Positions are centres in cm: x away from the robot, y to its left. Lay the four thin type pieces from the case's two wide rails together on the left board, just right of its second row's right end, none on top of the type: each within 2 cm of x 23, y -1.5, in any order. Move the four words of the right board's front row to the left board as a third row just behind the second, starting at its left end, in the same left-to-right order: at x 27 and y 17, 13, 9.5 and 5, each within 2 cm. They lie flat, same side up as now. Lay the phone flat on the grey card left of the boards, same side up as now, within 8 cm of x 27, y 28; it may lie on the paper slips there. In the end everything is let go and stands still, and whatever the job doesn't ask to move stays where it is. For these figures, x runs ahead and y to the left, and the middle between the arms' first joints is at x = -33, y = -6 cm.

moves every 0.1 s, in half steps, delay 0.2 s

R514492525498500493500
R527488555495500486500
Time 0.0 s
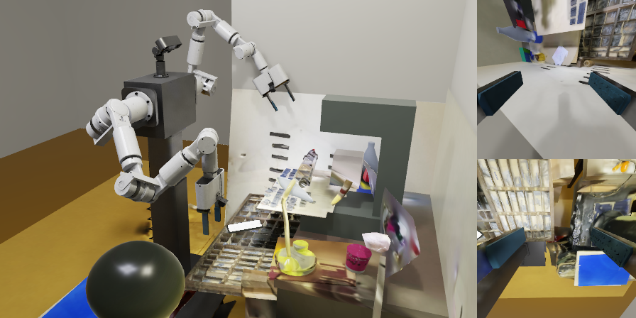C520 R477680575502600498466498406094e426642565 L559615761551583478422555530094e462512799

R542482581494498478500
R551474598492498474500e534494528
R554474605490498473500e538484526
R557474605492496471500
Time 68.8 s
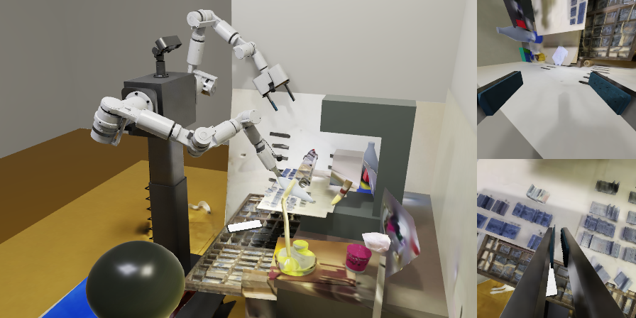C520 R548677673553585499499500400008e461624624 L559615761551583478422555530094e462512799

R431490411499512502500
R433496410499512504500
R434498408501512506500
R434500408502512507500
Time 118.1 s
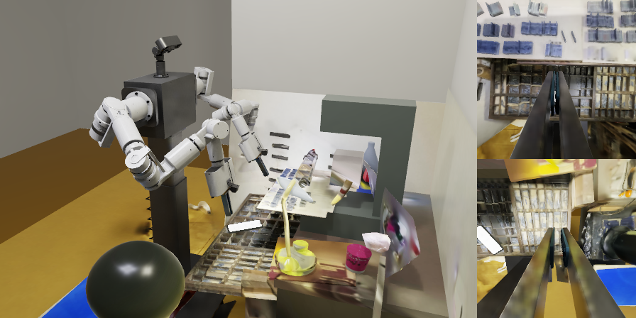C520 R492677592519598492465500406008e430627559 L535676684546588485468500405001e517616760

L575514449
L561524458
L536526475
L514526491
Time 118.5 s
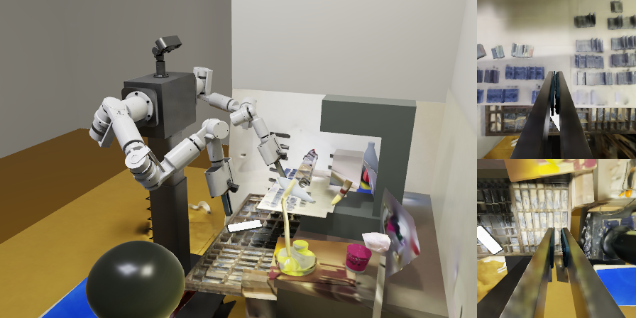C520 R492677592519598492465500406008e430627559 L553677672543589484466499406001e514610753

L505516496e500494497
Le503488500
hold
hold
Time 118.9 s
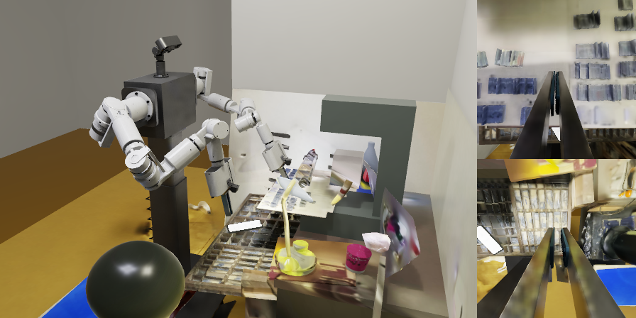C520 R492677592519598492465500406008e430627559 L556682670543589484466499406001e511611750

hold
L502500501500502503499
L504500501
hold
L503500500
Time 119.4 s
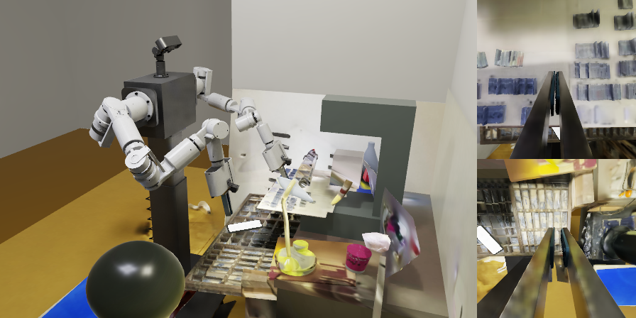C520 R492677592519598492465500406008e430627559 L556682670542589484465500406001e511610750

hold
Le504486501
L502502501e506484502
hold
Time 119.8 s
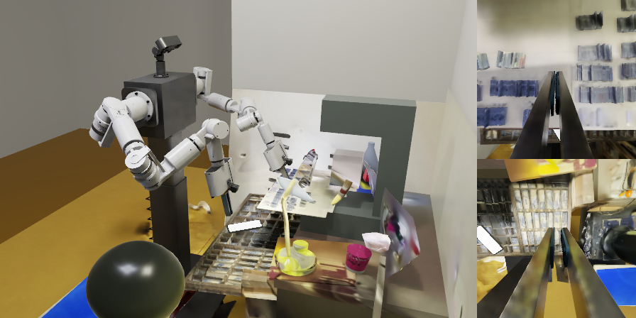C520 R492677592519598492465500406008e430627559 L557682670542590484465499406001e511610750

L500502500
L500504500
L500504500
L500504500
L500504500
L502504501
L502504501e504484501
L500504500e504482501
L502504501
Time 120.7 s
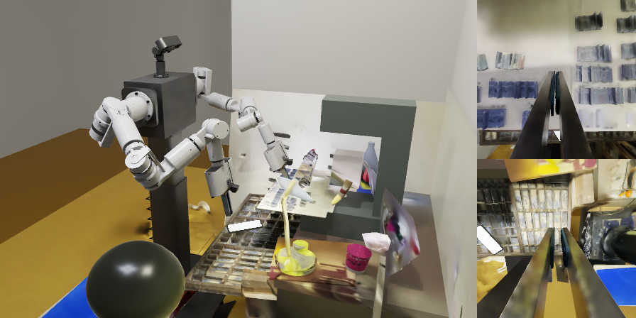C520 R492677592519598492465500406008e430627559 L557682670542589484465499406001e512608750

L502504501
L500504500
L500504503
L500500500
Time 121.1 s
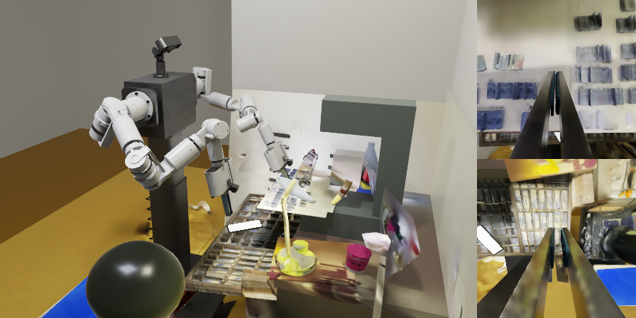C520 R492677592519598492465500406008e430627559 L558683669542589483465499406001e512607749

hold
hold
hold
hold
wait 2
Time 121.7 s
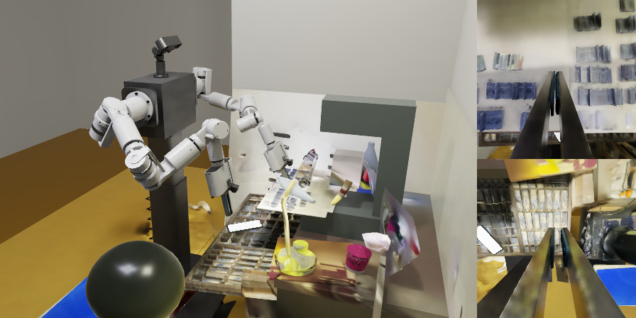C520 R492677592519598492465500406008e430627559 L557683669542589483465499406001e512606749

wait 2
L499502502500500500514
L500500500500500500512
L502500501500500500506
hold
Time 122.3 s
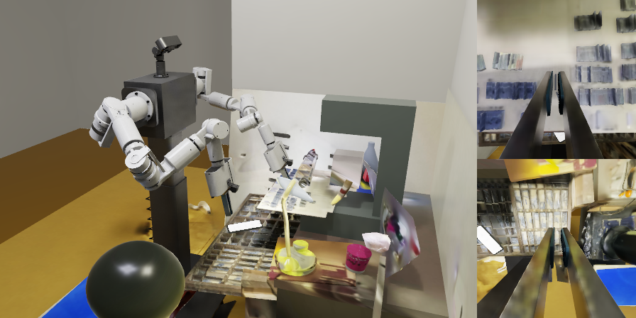C520 R492677592519598492465500406008e430627559 L557683669542589484465499406010e512606749

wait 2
L491478506
L480454513
L452464537500494497500
L426480559499490494500
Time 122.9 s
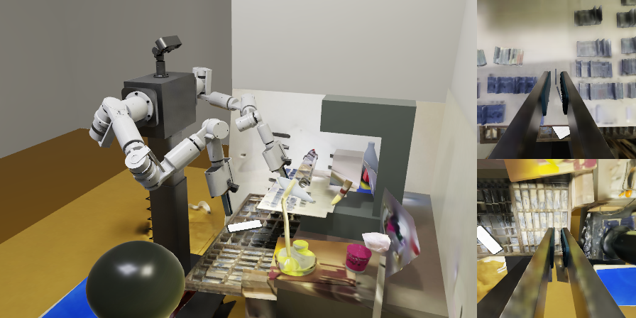C520 R492677592519598492465500406008e430627559 L555681670541590484465499406013e513605751

L419492569501492496500
L419498569500494497500
L423520567498492496500
L427538565499490494500
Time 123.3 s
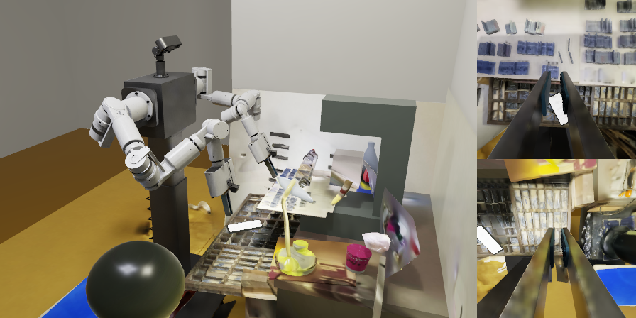C520 R492677592519598492465500406008e430627559 L539676683545588486471500404013e519604759

L447566555501492496500
L465590544500494497500
L474602535500494497500
L482606531501494498500e478588519
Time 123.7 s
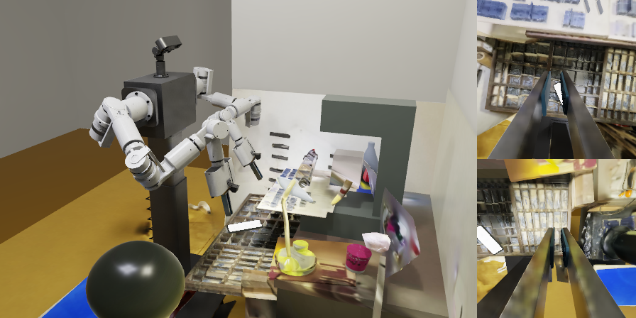C520 R492677592519598492465500406008e430627559 L526687695549586488478499403013e520613763

L483606530500496500500e475590524
L482606531498494499500
L483606530500494497500
L481606528501496498500
